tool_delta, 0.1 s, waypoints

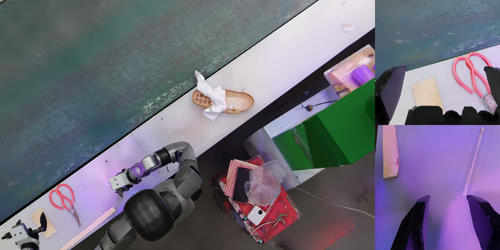R -291 1438 -26, -68 63 -37, -45 4 89, 38. L -571 1325 -139, -23 60 77, 96 -1 29, 81. Camera 1468, 0 99 15, 100 0 0

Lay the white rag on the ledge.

R500521481494509505501 L499500500500500500500
